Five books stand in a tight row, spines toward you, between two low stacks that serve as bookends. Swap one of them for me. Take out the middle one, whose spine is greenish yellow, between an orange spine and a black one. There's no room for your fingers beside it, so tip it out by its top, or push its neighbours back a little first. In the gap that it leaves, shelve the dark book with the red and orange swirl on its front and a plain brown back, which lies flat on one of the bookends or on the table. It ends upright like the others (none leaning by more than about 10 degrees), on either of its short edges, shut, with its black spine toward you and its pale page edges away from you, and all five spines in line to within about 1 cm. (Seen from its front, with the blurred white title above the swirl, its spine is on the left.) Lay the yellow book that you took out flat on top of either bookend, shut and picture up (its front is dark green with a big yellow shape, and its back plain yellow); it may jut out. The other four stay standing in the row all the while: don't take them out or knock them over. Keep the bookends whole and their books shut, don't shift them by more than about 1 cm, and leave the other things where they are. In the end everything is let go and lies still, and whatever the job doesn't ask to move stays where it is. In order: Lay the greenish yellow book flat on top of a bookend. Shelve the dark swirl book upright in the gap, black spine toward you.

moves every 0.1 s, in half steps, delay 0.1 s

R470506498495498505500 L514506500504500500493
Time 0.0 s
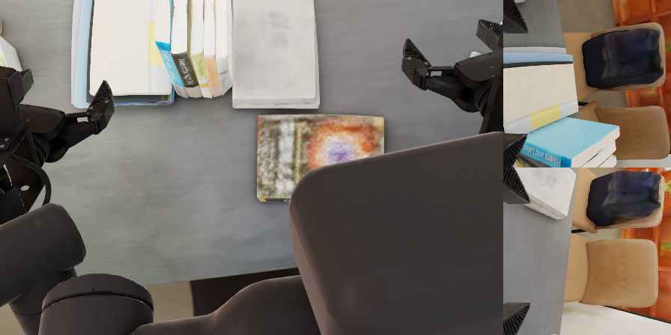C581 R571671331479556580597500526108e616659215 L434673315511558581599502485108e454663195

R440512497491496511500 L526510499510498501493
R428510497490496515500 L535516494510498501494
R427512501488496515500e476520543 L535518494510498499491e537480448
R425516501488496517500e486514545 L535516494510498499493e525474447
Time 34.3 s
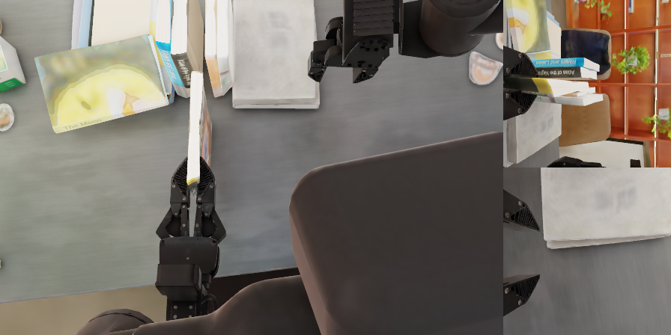C581 R538690318501600504600500496054e616600302 L480673280500521598600500500014e455615151

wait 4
L500500514
L501502528
L501502538502502500490
L501502542
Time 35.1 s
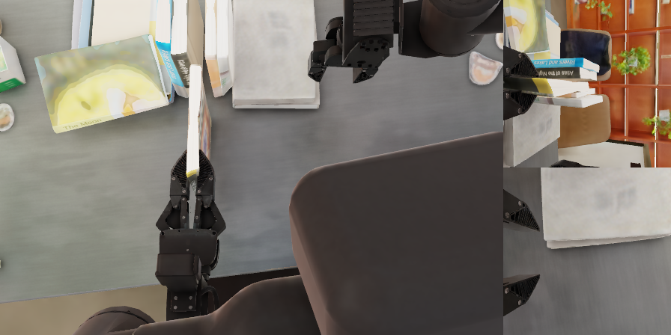C581 R538690318501600504600500496054e616600302 L480673284500521598600500500014e455619152

L500502546504500500490
L500502550
L501506557506500499490e494562533
L501508561508500499490e491568541
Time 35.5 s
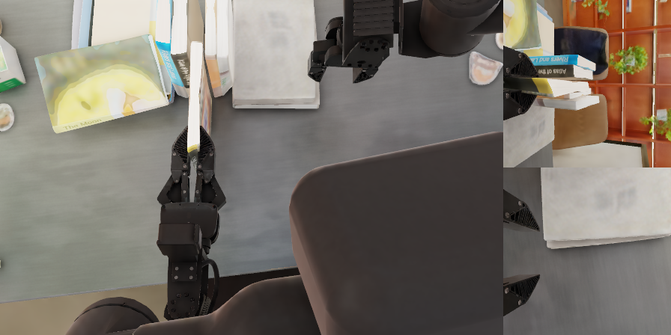C581 R538690318501600504600500496054e616600302 L480674293500519598600500500014e456628156

L502510565508500501490
L501510561
L501504544504500500490
L500504536e488534531
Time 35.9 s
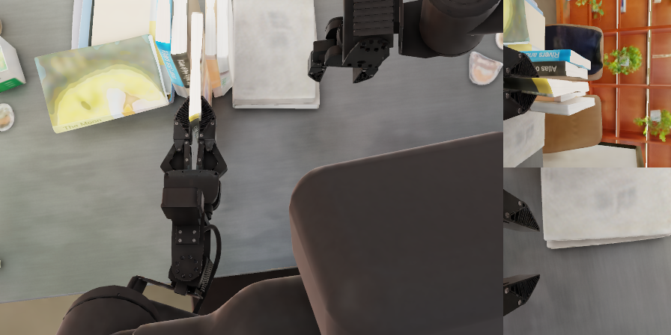C581 R538690318501600504600500496054e616600302 L480676305500514599600500500014e456640164

L500508532504502500490e484530530
L500506530
L501504524
L502504516
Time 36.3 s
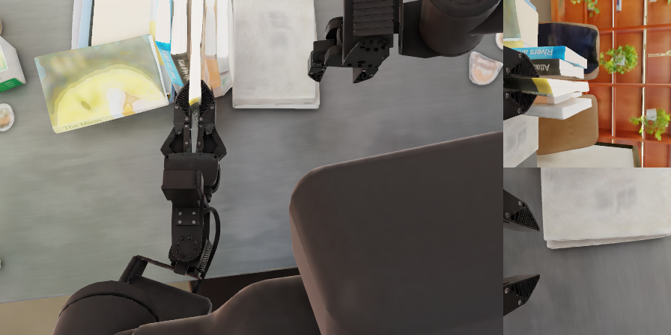C581 R538690318501600504600500496054e616600302 L480676311500512599600500500014e454646169

L502506512
L500508512e488512517
L500508512e484512516
L500506512
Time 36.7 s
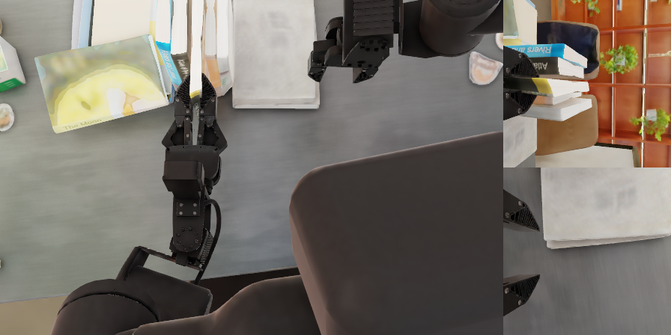C581 R538690318501600504600500496054e616600302 L480677314500512599600500500014e454648171

L501506510
L499508510
L501506506
L502504502
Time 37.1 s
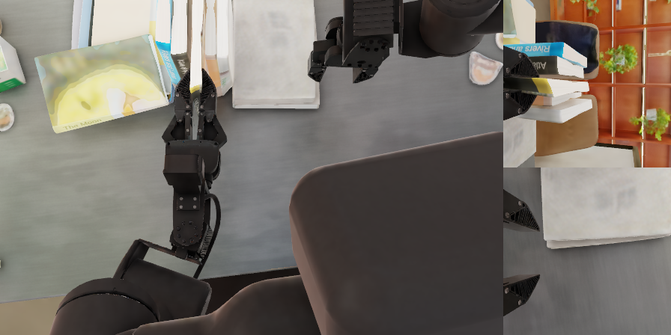C581 R538690318501600504600500496054e616600302 L480678316500512599600500500014e453650173

L500504500
L500504500
L500504500
L500504500
L500504498
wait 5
L500502500500500500514
L500502500500500500512
L500502500500498500510
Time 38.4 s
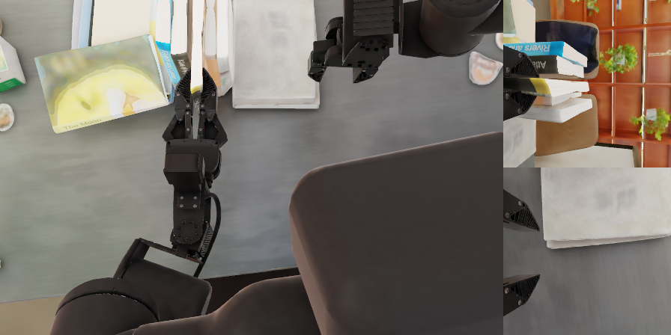C581 R538690318501600504600500496054e616600302 L480678316500512599600500500018e453650173

hold
hold
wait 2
L499512472
L501524446
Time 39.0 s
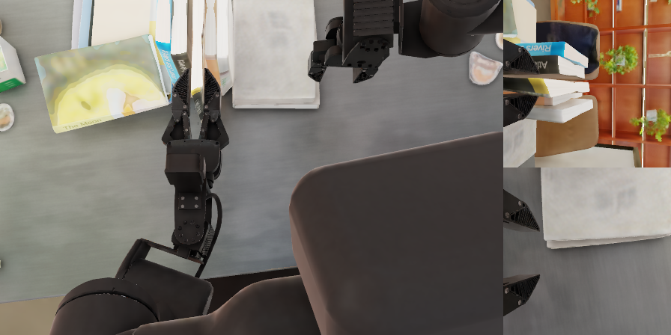C581 R538690318501600504600500496054e616600302 L480678315500511599600500500025e453649173

L502536434
L501548444500502500485
L500558452502502500485
L500546470500500500488
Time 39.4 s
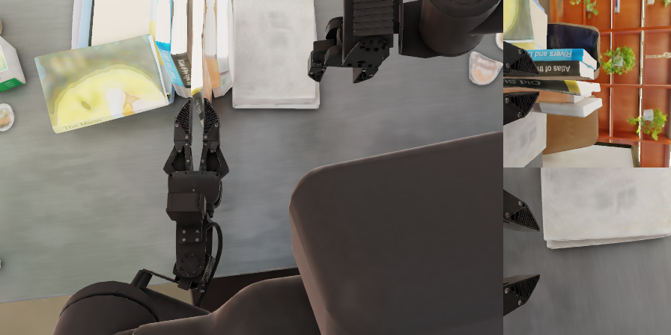C581 R538690318501600504600500496054e616600302 L480684304500509600600500500018e453645169

L501548490500500500485
L502556502502500500489
L502558516500500500495
L503546527
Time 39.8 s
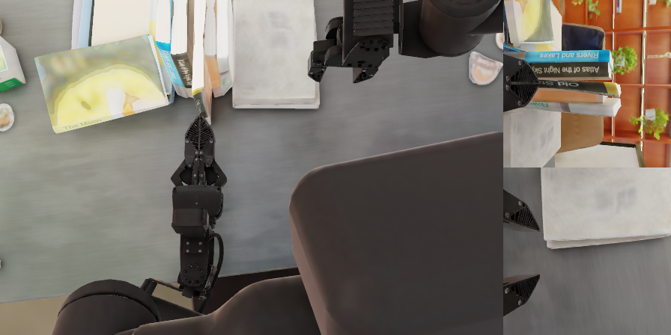C581 R538690318501600504600500496054e616600302 L480695302500509600600500500000e454648171

L500522532
L500508536e488522531
L499500538e484520530
L501498538
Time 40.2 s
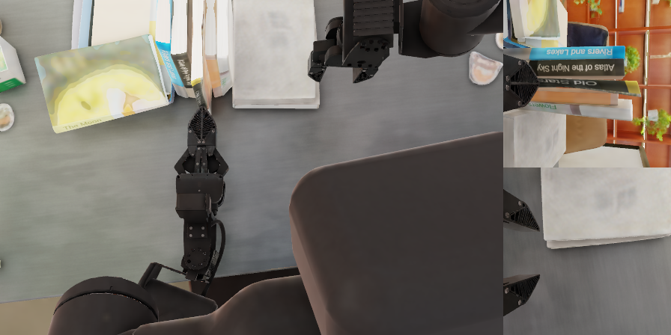C581 R538690318501600504600500496054e616600302 L480700308500509600600499500000e455653177

L502498534
L500500530
L501500524
L500500514
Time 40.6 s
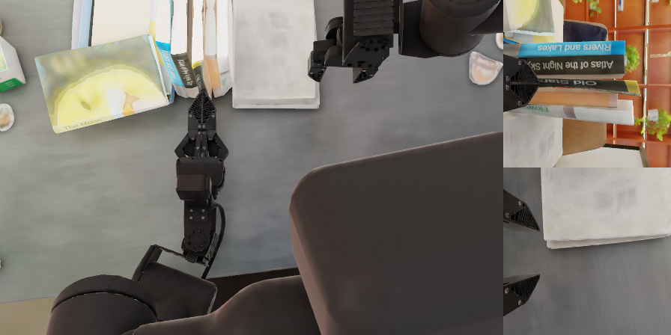C581 R538690318501600504600500496054e616600302 L480700314500509600600500500000e454656181

L500500512e486504514
L500500512e484506516
L500500514
L500500512
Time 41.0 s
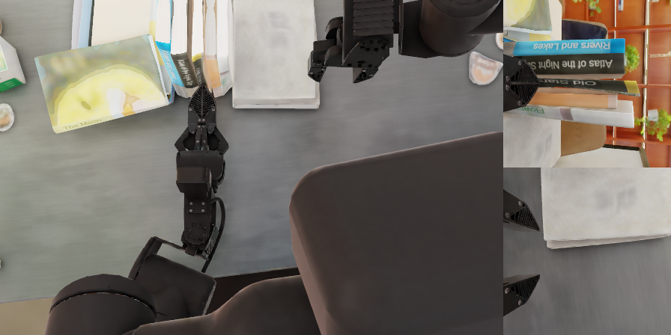C581 R538690318501600504600500496054e616600302 L480700317500509600600500500000e453657183

L500502514
L500502514
L501500508
hold
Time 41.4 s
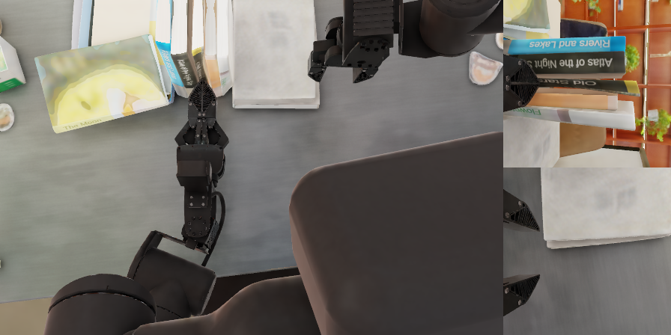C581 R538690318501600504600500496054e616600302 L480700319500509600600500500000e453658184

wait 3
L499494472500500500514
L499486443500500500510
L499486425498500502507
L500492454
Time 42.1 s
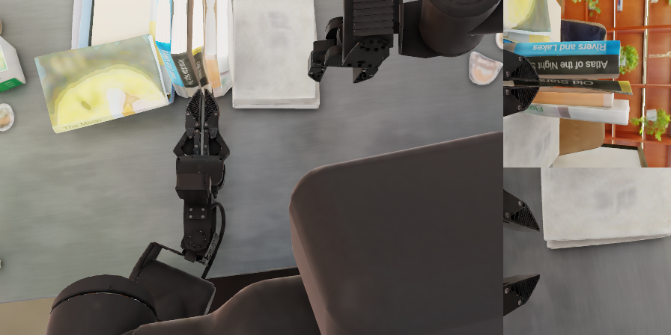C581 R538690318501600504600500496054e616600302 L480698312500509600600499500008e451654180

L499468447498500500521
L497438429496500500521
L500428415492500501537
L500422417492500501528
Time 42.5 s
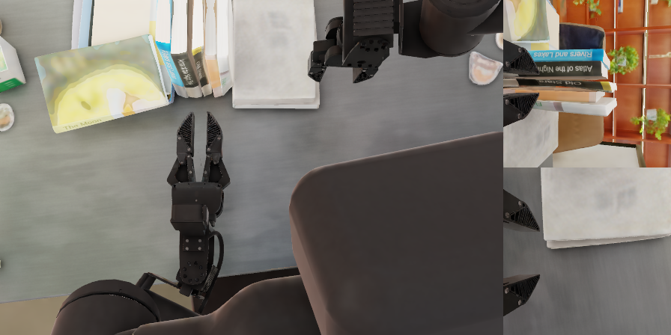C581 R538690318501600504600500496054e616600302 L480689300500511599600500500029e447645170

L500454450494500499518
L499488480498500500506e504476480
L496500498e511496491
hold
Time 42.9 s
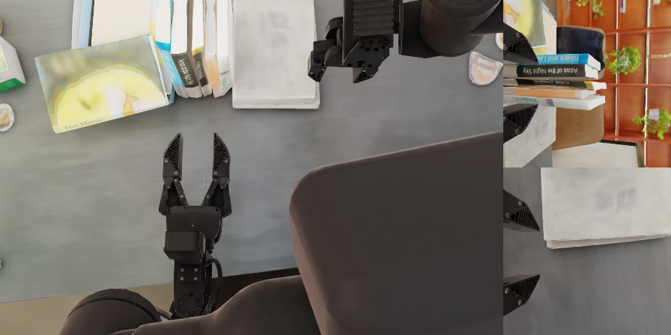C581 R538690318501600504600500496054e616600302 L480681292500514599600499500051e444634163

hold
hold
hold
hold
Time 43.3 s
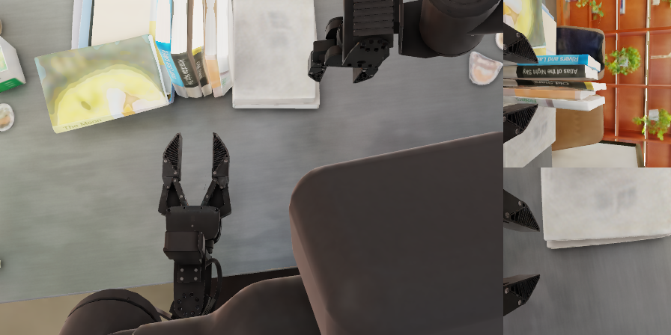C581 R538690318501600504600500496054e616600302 L480681292500513599600499500051e445634163

hold
hold
hold
hold
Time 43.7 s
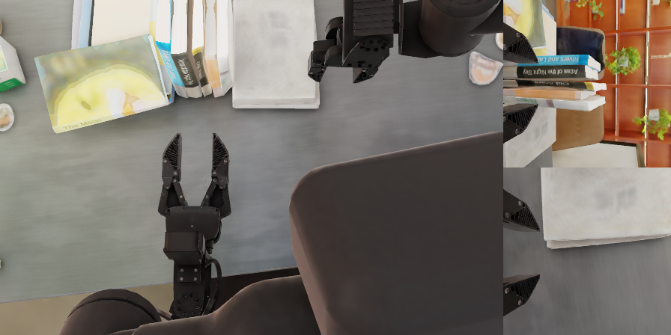C581 R538690318501600504600500496054e616600302 L480681292500513599600500500051e445634163

hold
hold
hold
hold
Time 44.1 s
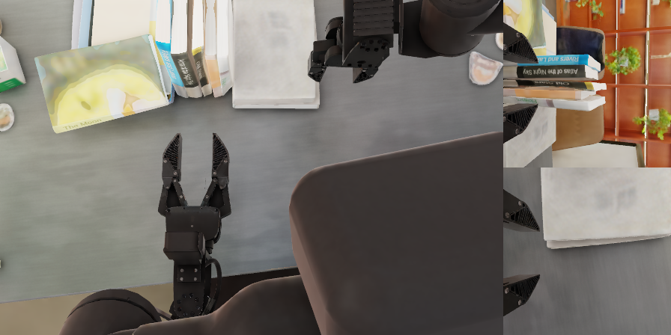C581 R538690318501600504600500496054e616600302 L480681292500513599600500500051e445634163

done
